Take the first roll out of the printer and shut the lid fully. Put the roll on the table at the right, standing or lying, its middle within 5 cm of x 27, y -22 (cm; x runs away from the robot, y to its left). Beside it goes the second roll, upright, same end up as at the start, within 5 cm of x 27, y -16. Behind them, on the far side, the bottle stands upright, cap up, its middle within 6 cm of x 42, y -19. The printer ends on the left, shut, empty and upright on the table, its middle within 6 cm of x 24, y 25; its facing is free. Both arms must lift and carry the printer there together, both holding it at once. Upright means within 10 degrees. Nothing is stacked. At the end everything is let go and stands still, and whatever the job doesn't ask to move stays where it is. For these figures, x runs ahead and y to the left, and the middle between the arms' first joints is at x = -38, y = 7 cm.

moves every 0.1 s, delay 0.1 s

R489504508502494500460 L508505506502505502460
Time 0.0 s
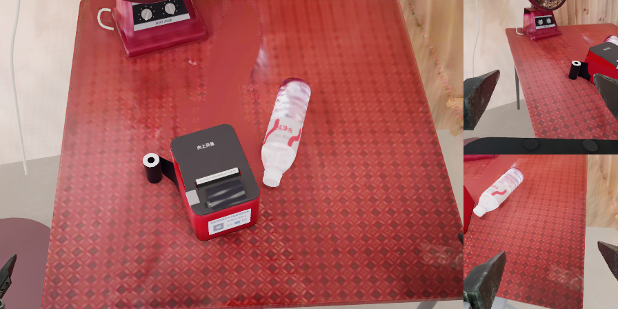C558 R583678331477560577595498530089e639628190 L419677325525527593597498474089e410685171

R478509515503488500460 L516509513504510504460
R473514517503486500460 L519514516504511505460
R473515517503487500460 L519514516504511505460e475490513
R473515517502487500460e509490537 L520513515504511504460e475491515
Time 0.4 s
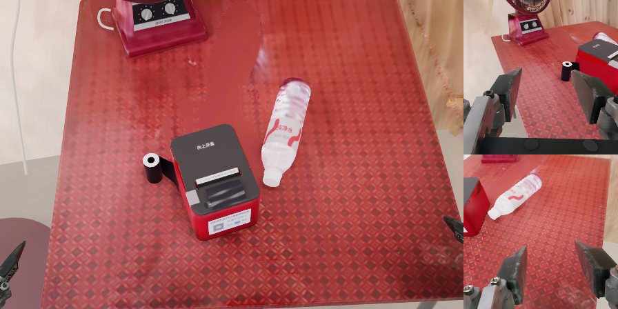C558 R575680337465555576589496545043e641627199 L426680330536523591592506462044e404684174

R473515517502486500463e507491539 L519515515504511504462
R474514518503485500478 L519515515504512505477
R474514518504485500494 L518514515504513506492
R475516518504486499500 L517513516505512505500
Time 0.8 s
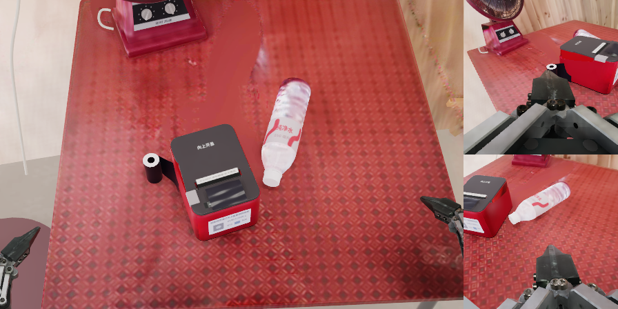C558 R564684345450551570578493562000e644624214 L435685336549520585584515448000e396682182

R474516518503486499500 L517514517505511505500
R474515518503486500500 L519514516504511505500
R474514519503486500500 L519513516504512505500
R475516518503486499500 L518513517505512505500
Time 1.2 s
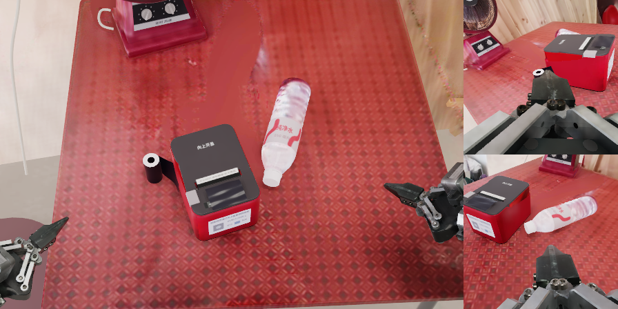C558 R553688352436547561564488576000e644624231 L443689341562518577573525436000e390683193

R474515519503486499500 L517513517505511505500
R474515519503486499500 L518513517504511505500
R474514519504486499500 L518513517504512505500
R475515519504485500500 L517512517505512506500
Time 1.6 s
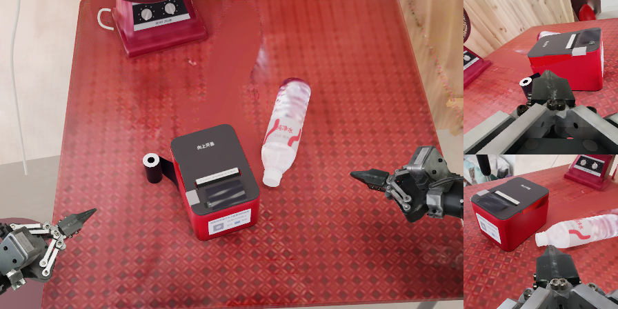C558 R542692359425545549547483587000e641625249 L451694347573517566558535427000e388685207

R475515519504485500500 L517512517505512506500
R476516520504486499500e475500548 L519512517505512505500
R474515520503487499500e472499547 L518512518505511504500
R475514520503487498500 L518513517504510504500
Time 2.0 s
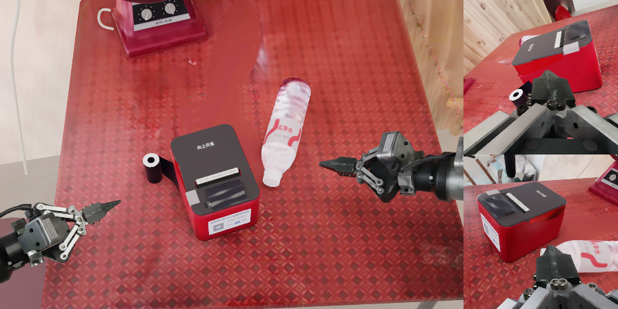C558 R531697366416542535528478593000e633626267 L459699353582519554542545421000e390687222

R474513521504487499500 L518512516504510504500
R485510513502492500500 L511507511503506502500
R486510510502493500500 L509507510502505502500
R486510510503492500500 L511509508502506503500
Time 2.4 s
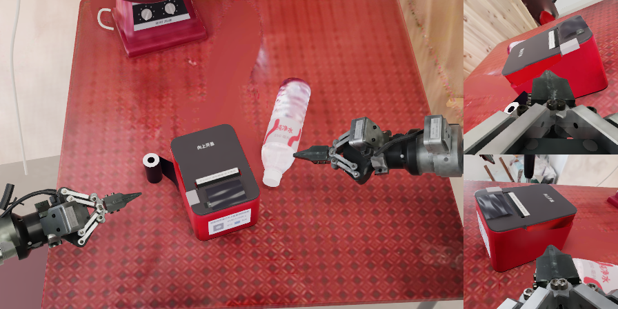C558 R523701372412541523513473596000e623628281 L465703357587520545530551419000e393689233

R482510510503492500500e473503525 L513507509502506503500
R490506507501496500500e483499516 L507504505501503502500
R494509503500497498500 L506503504501502501500
R493507502501497499500 L507505503501502501500
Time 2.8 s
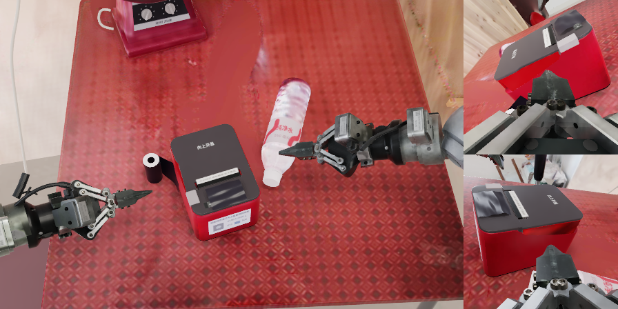C558 R518704375410541516504471596000e615630288 L469705360589522540523554419000e396690240

R491507500501496500500 L508505503501502501500
R493508499501497500500 L506504503501502501500
R494506501501498500500 L505503503
R494505501 L504503503501502500500
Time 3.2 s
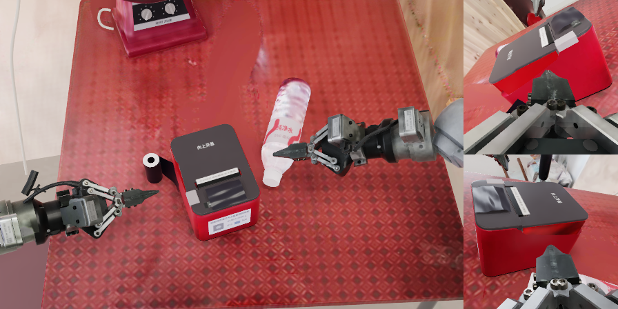C558 R515706376410541513500469595000e612631291 L471707361590522538520555419000e397690242

R494505501500498500500 L504503502
R494505500500497500500 L504503502500501501500
R495503500 L504502501
R497502501 L503500501
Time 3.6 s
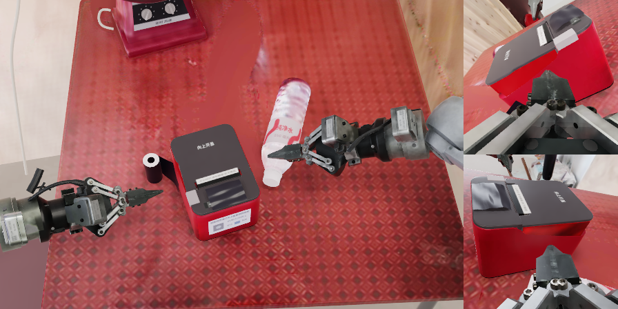C558 R513708376409541511497469595000e609633293 L472708361590523536519556419000e398690244

hold
hold
hold
hold
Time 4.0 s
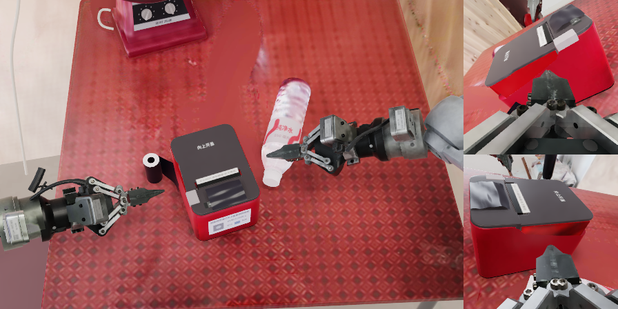C558 R513708376409541511497469595000e609633293 L473708361590523536518556419000e399691244

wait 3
R489503494 L511503504
R478507489 L523507507
R480507488 L522504506
R488504492 L511501504
R494502496 L504498503
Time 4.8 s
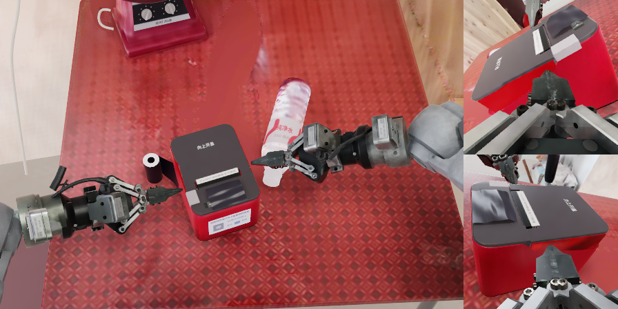C558 R506709374409540511497468595000e608633294 L480710363591523536518556419000e402692246

R494501496500499500500 L504499502
R494500495 L505498500501500499500
R493500494500498500500 L505497500
R491500492 L506496500501501498500
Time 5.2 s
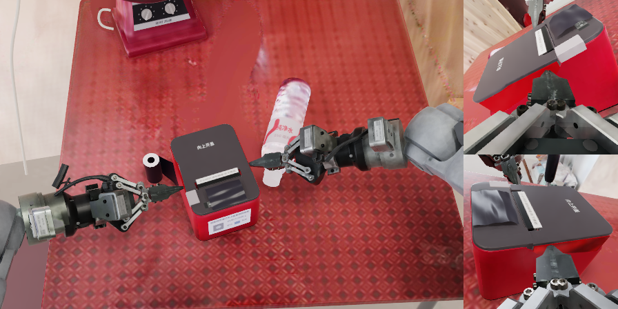C558 R505710373409540511497468595000e608633294 L481710364590523536518556419000e403692247

R489499491499497501500 L508495500
R488494493492500502500 L507491501494499496500
R488489495486503502500 L506486503487497493500
R487486497484505502500e494489505 L505482504485497492500
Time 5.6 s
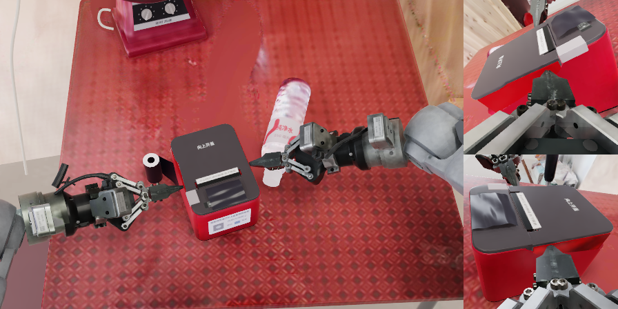C558 R505710373409541510500476597000e607633294 L481709364590523536521549415000e403692247

R486483499484505503500e493488506 L505480506486497492500
R487485498484504502500 L504481506486497492500
R487486498484504502500 L504483507486497492500
R486486499484504502500 L504483508486497491500
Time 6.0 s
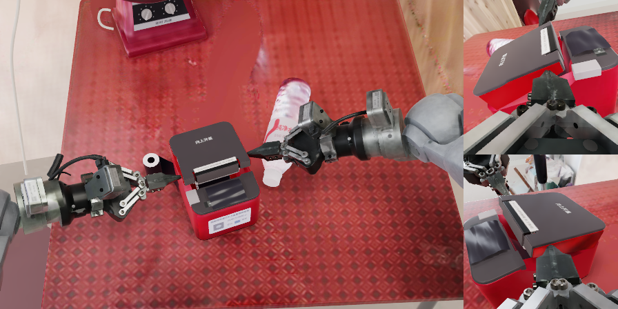C558 R504705376409541511512499599000e606630295 L480705366590523536530526408000e403691250

R485486501484504502500 L504484509486497491500
R485486501484504503500 L503485509485497492500
R485487502484504503500 L503486509485497492500
R484488502484504503500e487494508 L503487510485497492500
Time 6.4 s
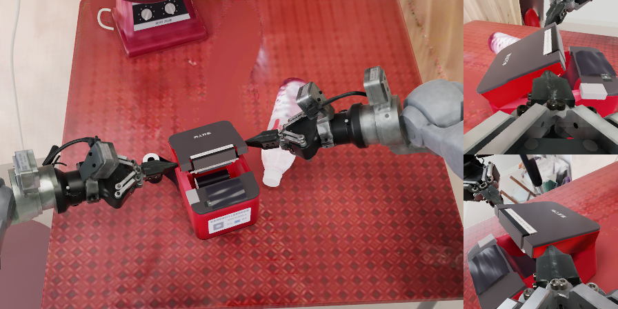C558 R503702379409541511522523595000e605629297 L479701370590523536537501407000e404690253

R484488503484504503500e486494508 L503488510485497492500
R484490502484504502500 L503489510485497492500
R484491503483504502500 L503490510485497492500
R484491504483504502500 L503491511485497492500
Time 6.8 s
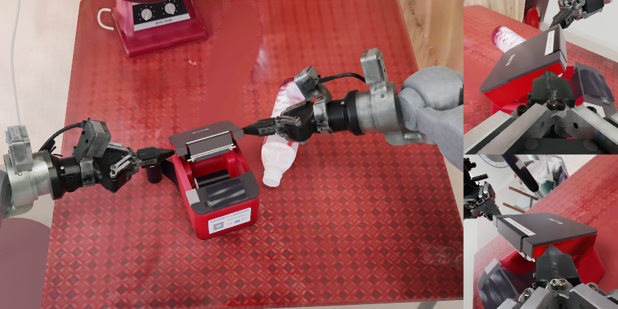C558 R502699383409541511530545584000e601628299 L478698374590523536541475412000e406689257

R483491504484504503500 L503492512485497492500
R485492504485504503500 L502494511487498493500
R486494504487504503500 L502495509489498494500
R487495502490503502500 L503496507491498495500e497492507
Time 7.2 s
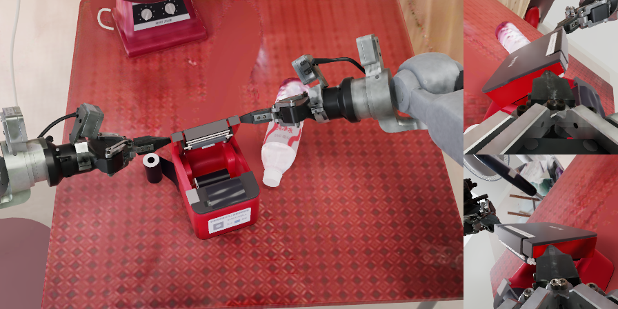C558 R501697387409541510536563569000e596629301 L476696378591522536542454422000e407687262

R488496499495501502500e489493505 L504497504495499497500e493492504
R488496498495500502500e487492506 L503499502496500498500
R490498498493500501500 L504498503494500497500
R490497500492501501500 L503498504493499496500
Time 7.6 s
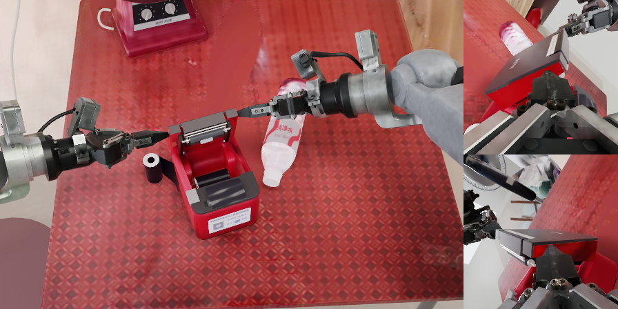C558 R500697390409540511538569561000e593628303 L475696381590522536542445428000e406685264

R491497501492502501500 L503499505493499496500e493490505
R492497500494501501500 L503499504495499497500e488487504
R491497497497499501500e491494504 L503500501
R492497496e493494503 L503500499
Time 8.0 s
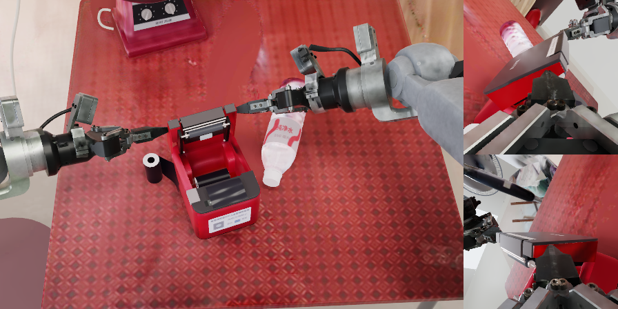C558 R499697392409541511540575553000e591628304 L475695383591522536542437434000e404682265

R493498495 L504499499
R493498495 L504499499
R493498495 L505499499
R493498495 L505499499
R493498495 L504499499
R493498495 L504499499
R504497500495505503540 L494499496504501504500
R516496504490511505540 L484499493509501509500
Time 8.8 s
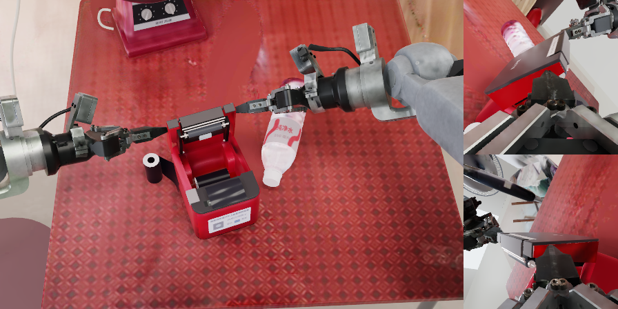C558 R499697392409541511540576552003e591627304 L475695383590522536542438433000e403681265

R517494502488514505540 L483498497512501512500
R513495499488515504540 L489499502512501513500e481484496
R504492495489514505528e524483487 L497498506512501513500e485483500
R501491495489514505517e521483488 L497498508512501513500
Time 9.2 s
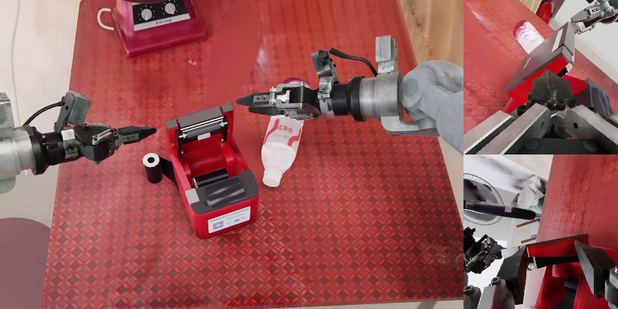C558 R504695394410536524542586530055e600626299 L469695383586530540550457424000e397677263

R501496493488514502505 L499498509512501513500
R501494492488514503500 L498498510512501513500
R498490492489514505500 L499497510513501512500
R497490492489514505500e525511482 L500498510513501512500
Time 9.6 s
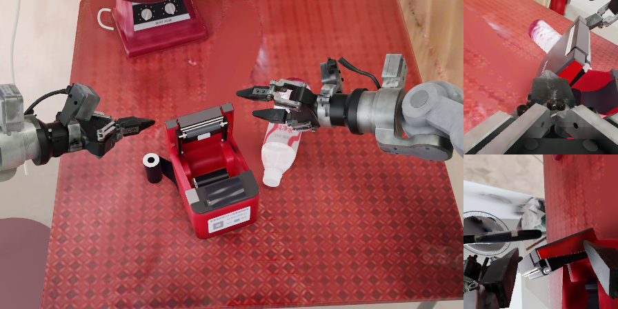C558 R505693393415536537541591505065e608623294 L469695387581538545555481418000e395674264

R497492491489514504500e530537476 L505498510510501510500e497492504
R496489492489515506500 L510497511508501508500e500492508
R495490492488515507500 L517498511504500505500
R495491492488514507500 L524499509
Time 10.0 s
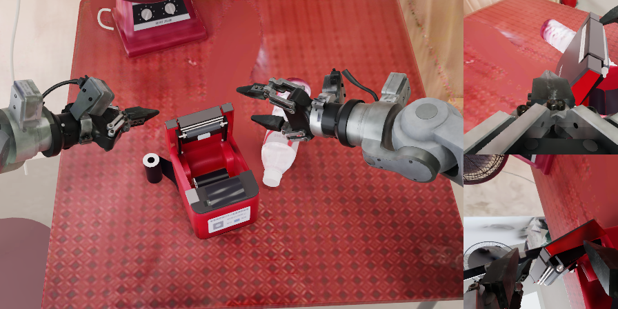C558 R504691391423540549536592483065e617634286 L471695392576542550555499417000e394671266

R495492492495514503500 L518498504
R496495493499508501500 L506499501
R495497492 L498499501
L498499501
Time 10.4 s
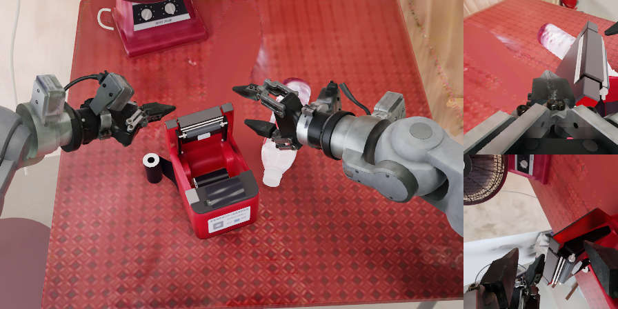C558 R502689389429540558529592472065e620645281 L477695393576542550555500416000e397672269

R502500500
R502500500
hold
hold
R499500498499504498500
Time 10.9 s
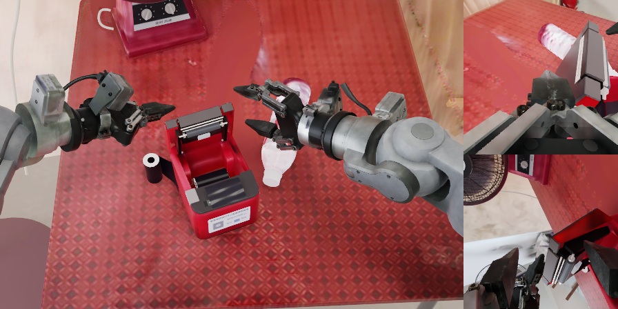C558 R503689389429540558529592472065e620645280 L477695393576542550555500417000e397672269

R499500498499504498500
R496498496
hold
hold
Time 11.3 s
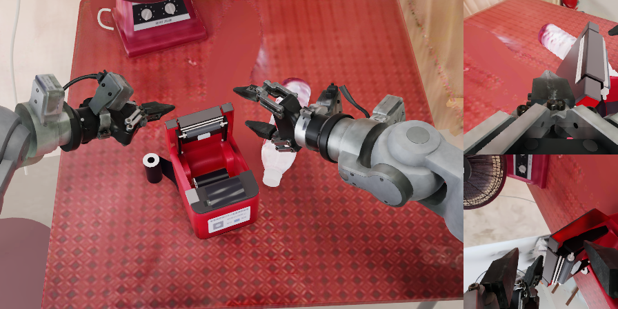C558 R503689388432542560530591470065e620645280 L477695393576542550555500417000e397672269

hold
R498500499500504499500 L500501500
R498500499500504499500
R495500495
R499501498
hold
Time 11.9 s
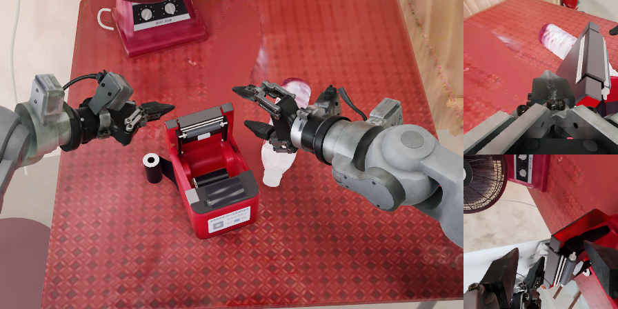C558 R502688388434542563529591469065e620645281 L477695393575542550555500417000e397672269

hold
R498502490505496495500
R495503481511493490500
R493502476513491488500
R492501476513491488500e505475501
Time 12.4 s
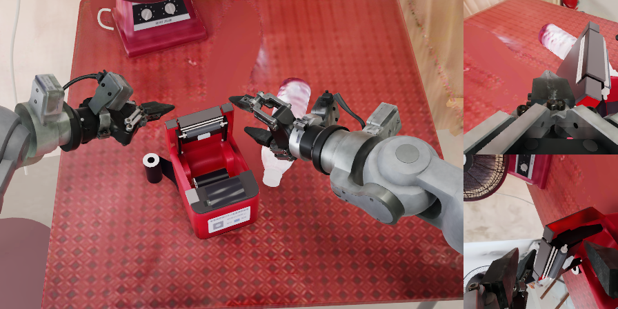C558 R501689384435543563540590480065e621643280 L477695393575542550555500417000e397672269

R494500480513491489500e504470504
R496501484513491487500
R499501492523486478500
R499499497533479470500
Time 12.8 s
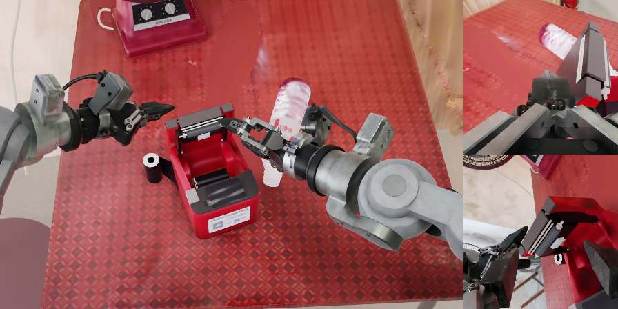C558 R499690377435542563558581506065e622635281 L477695393575542550555500417000e397672269

R500500498535477467500e494466509
R499500499535477467500e493465510
R499500499536476467500
R500501499536477467500
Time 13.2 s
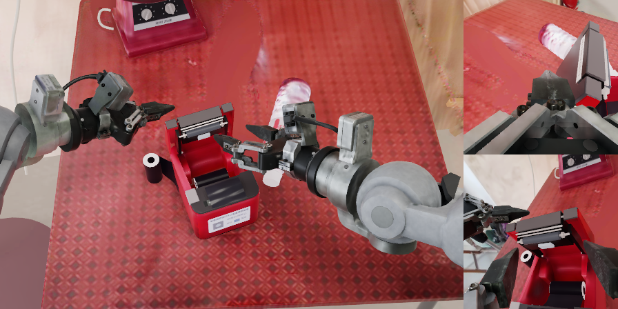C558 R499689376434542563575530559065e620625284 L477695393575542550555500417000e397672269

R501502500536477466500
R500501500536477466500
R500500500536477467500
R502501501535478467500
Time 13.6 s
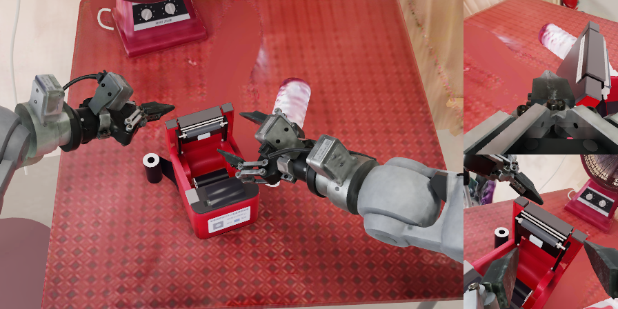C558 R498689376434541562547459578065e617615286 L477695393575542550555500417000e397672269

R502501501536478467500
R501500502537478467500
R502501501536478466500
R502501501536478466500
